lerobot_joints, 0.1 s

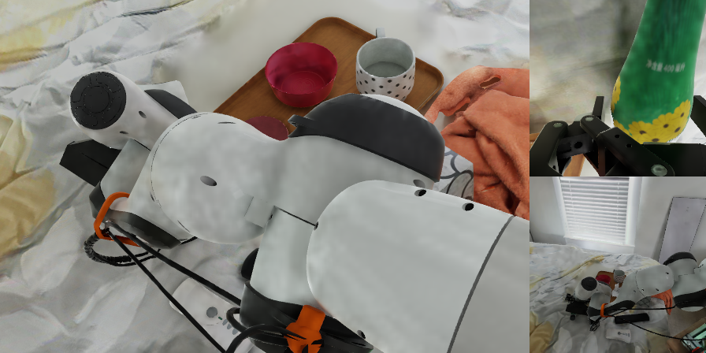R joints 65 89 -29 -47 11 160 85, 577 652 15, 52 21 -83, 30 86 41, 80. Camera -122 205 862, 57 23 -79, 13 -97 -18
{"j1.pos": 65.3, "j2.pos": 88.9, "j3.pos": -28.8, "j4.pos": -47.4, "j5.pos": 11.3, "j6.pos": 159.6, "j7.pos": 85.4, "grip.pos": 91}

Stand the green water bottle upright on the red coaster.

{"j1.pos": 65.3, "j2.pos": 88.9, "j3.pos": -28.8, "j4.pos": -47.4, "j5.pos": 11.3, "j6.pos": 159.6, "j7.pos": 85.4, "grip.pos": 87}
